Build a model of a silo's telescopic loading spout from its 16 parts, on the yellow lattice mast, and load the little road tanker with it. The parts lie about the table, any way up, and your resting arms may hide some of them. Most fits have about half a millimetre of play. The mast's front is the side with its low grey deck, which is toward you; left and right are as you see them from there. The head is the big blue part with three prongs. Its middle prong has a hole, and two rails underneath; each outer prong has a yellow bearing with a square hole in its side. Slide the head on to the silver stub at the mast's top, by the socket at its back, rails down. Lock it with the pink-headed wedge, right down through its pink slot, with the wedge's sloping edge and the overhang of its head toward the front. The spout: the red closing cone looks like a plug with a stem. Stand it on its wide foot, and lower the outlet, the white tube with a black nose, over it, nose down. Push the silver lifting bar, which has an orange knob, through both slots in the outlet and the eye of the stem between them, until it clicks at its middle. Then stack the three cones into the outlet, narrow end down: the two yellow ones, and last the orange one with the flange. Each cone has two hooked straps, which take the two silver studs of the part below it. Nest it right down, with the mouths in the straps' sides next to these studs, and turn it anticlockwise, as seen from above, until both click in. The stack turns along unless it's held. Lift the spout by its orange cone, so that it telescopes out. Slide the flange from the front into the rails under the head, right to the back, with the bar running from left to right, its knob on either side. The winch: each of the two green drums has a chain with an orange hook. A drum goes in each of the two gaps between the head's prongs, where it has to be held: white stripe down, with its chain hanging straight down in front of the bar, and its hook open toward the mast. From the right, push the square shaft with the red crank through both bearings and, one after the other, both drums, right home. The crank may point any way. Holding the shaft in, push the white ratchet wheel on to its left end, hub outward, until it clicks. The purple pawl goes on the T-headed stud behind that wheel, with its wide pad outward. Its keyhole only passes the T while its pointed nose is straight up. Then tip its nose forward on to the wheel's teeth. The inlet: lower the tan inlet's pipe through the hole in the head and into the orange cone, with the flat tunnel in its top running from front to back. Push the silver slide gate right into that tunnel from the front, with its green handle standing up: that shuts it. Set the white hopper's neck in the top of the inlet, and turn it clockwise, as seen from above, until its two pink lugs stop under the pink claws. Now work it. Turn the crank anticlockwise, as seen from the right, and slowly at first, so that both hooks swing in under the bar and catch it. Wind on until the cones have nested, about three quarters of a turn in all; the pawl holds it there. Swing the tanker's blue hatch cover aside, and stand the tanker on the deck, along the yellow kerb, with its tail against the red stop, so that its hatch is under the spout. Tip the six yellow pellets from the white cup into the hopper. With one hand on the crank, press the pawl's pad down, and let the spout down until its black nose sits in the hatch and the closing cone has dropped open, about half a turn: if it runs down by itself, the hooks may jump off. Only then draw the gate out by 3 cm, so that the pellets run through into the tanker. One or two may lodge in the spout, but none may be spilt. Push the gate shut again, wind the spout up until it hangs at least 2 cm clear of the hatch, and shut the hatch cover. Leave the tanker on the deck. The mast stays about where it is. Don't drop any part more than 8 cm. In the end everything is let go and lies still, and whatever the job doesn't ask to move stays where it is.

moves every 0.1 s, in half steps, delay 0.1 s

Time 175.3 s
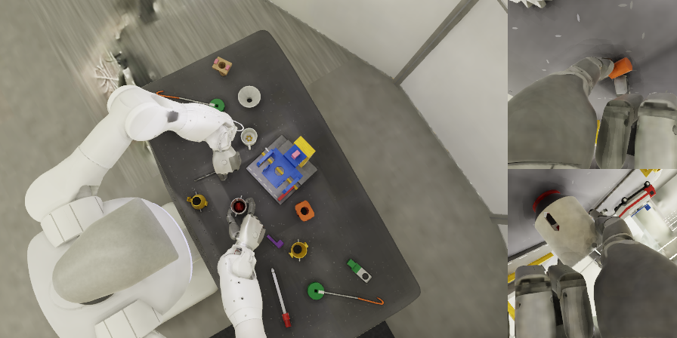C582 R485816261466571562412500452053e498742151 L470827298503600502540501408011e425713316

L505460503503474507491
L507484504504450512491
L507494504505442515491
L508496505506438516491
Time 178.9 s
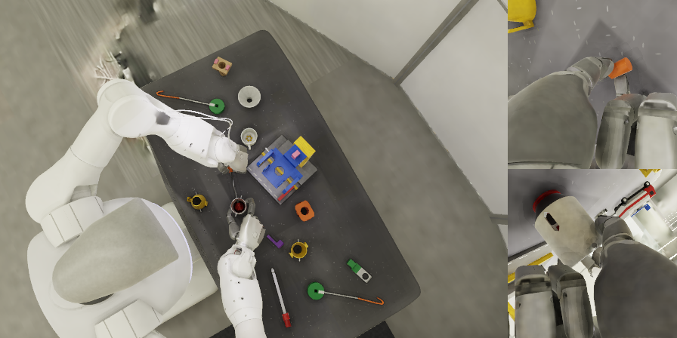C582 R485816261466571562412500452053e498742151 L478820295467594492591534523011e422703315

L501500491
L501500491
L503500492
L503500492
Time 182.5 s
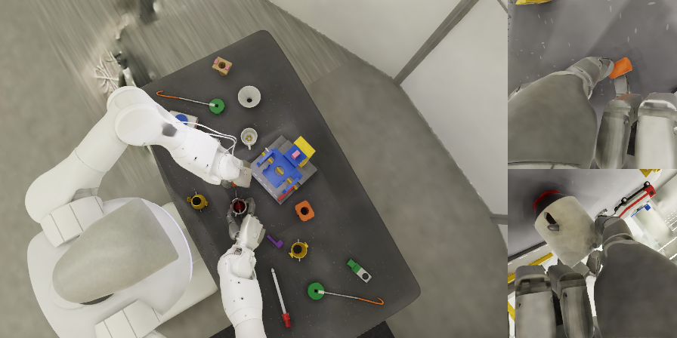C582 R485816261466571562412500452053e498742151 L481820282467594492591534523011e427703310

L503500492
L503500492
L501500491
L501500491
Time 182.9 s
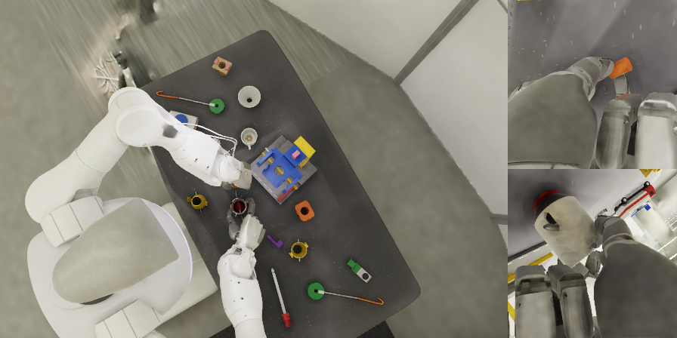C582 R485816261466571562412500452053e498742151 L482820280467594492591534523011e428704310

L502500489
L501500491
L501500491
L501500491
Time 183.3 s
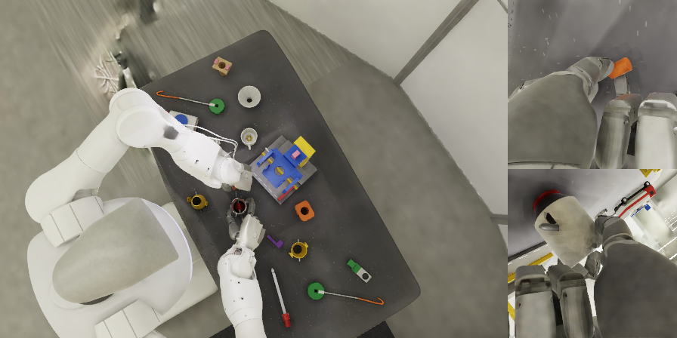C582 R485816261466571562412500452053e498742151 L482820279467594492591534523011e429704309

L502500489
L502500489
L503500492
L500500496
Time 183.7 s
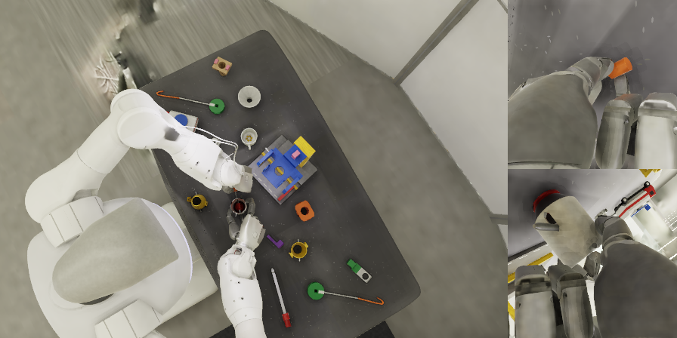C582 R485816261466571562412500452053e498742151 L482820277467594492591534523011e429704309

hold
hold
hold
R500500500500500500528
R500500500500500500528
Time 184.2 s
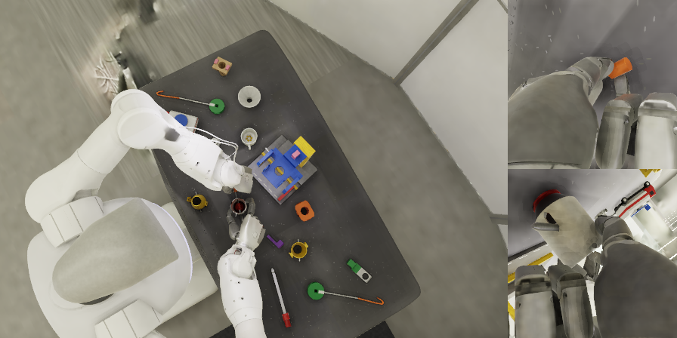C582 R485816261466571562412500452053e498742151 L482820277467594492591534523011e429704309

R500500500500500500523
R500500500500500500505
hold
hold
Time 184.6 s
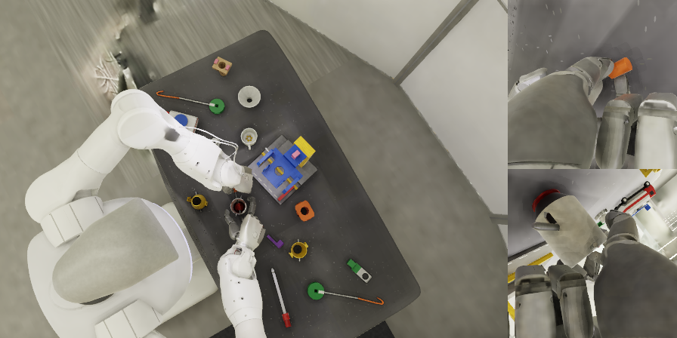C582 R485816261466571562412500452076e498741150 L482820277467594491591534523011e429704309

hold
R511482483
R519462467
R524454459
R524454459
R514474475
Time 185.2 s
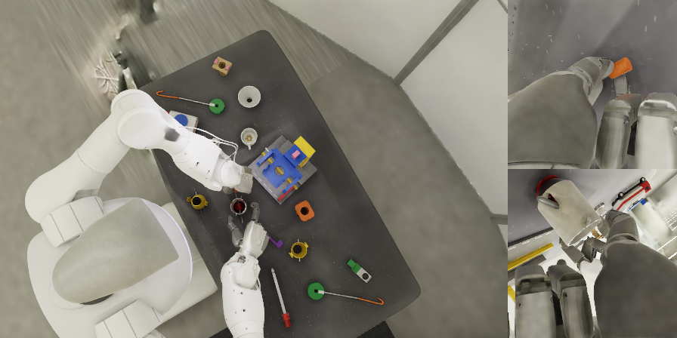C582 R489809254466571562412500452076e496737143 L482820277467594491591534523011e429704309

R504494493
hold
hold
R509500494 L500500500500500500514
R519502486498500499500 L500500500500500500505
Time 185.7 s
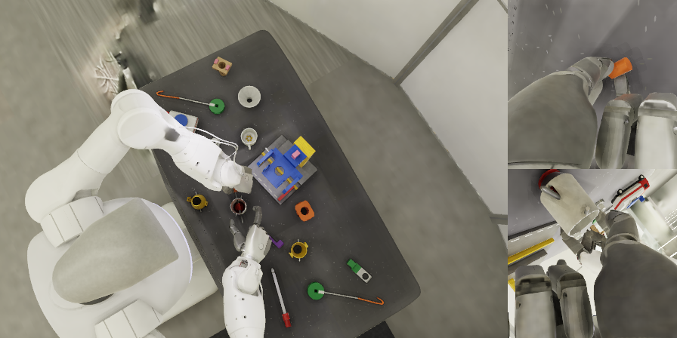C582 R490807252466571562412500452076e495735139 L482820277467594491591534523011e429704309

R525502483497500498500
R523500484
R523500484497500498500
R523502484
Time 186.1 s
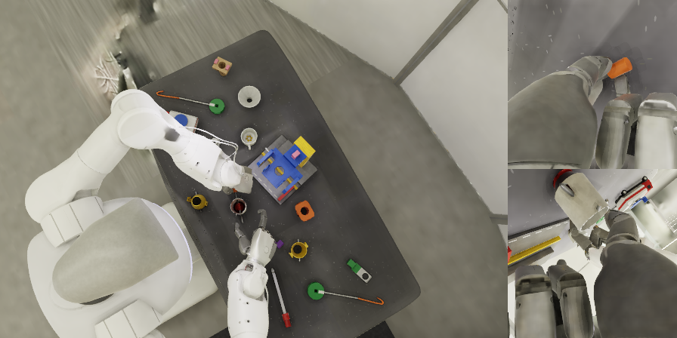C582 R495807249467572561412500452076e494733137 L482820277467594491591534523015e429704309

R524500485497498498500
R515500491
R515500491498500499508
R519502486497500498508 L500500500498500499500
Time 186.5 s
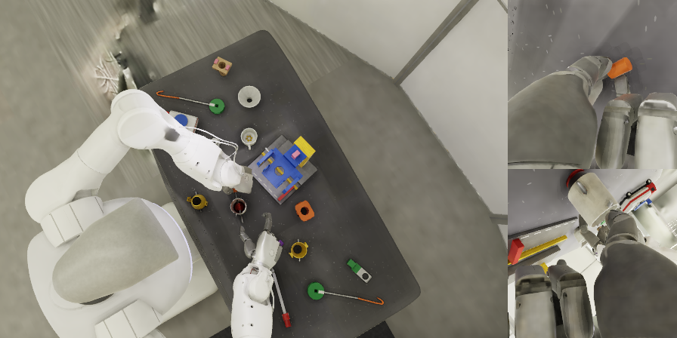C582 R499807246467574559413500451077e493732135 L482820277467594491591534523015e429704309

R524502482497500498505
R524500482
R523500484497500498500
R523500484
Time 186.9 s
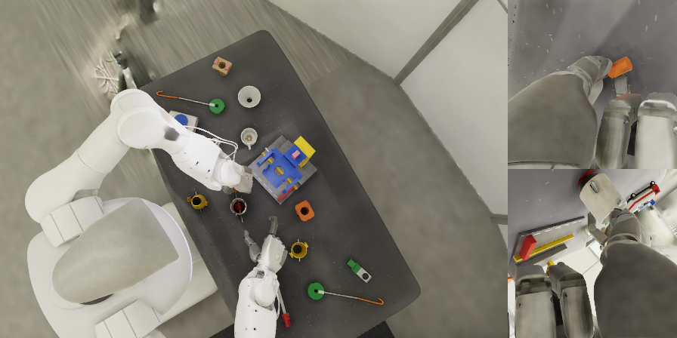C582 R504808243468575557413500451083e492731133 L482820277468594491591534523014e429704309

R524502485497500498500
R515502491
R514500490 L500500500497498498500
R520500484498498499500 L500500500494496498500
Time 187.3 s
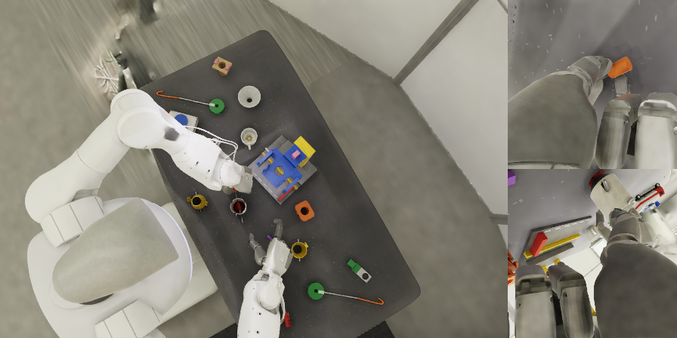C582 R508808240469577556413500451083e492730132 L482820277468594490591534523014e429704309

R523500484497498498500 L501500503491496499500
R524500485 L501500503492496497500
R524502485497500498500 L501500503492498497500
R523502484 L500500500494498498500
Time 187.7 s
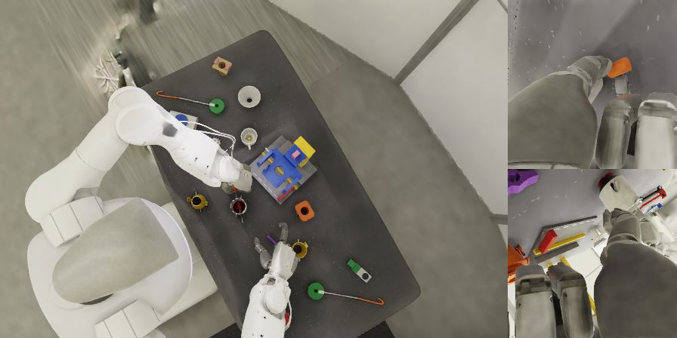C582 R513808237469578554413500451083e491730131 L482820277470594484591533523014e427705311

R523500484497500498500 L499500502494496498500
R514500490
R514500490498500499508 L500500500494498498500
R519502486497498498508 L500500500491498499500
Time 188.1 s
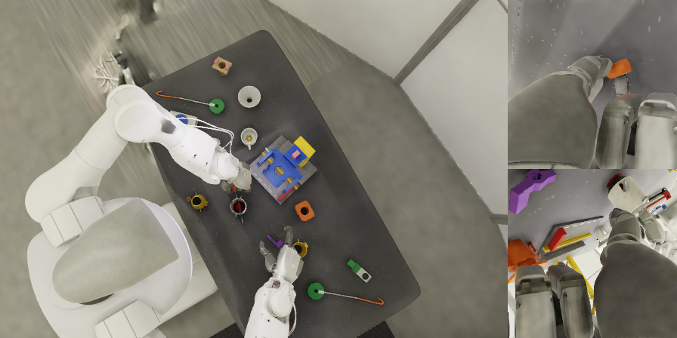C582 R516808234471580553413500451085e491729130 L482820277471593480591533523014e426706313

R523502484 L501500503489496498500
R523500484498500499500 L501500503489496498500
R523500484497500498500 L501500503492496497500
R524500485 L502500501492496497500
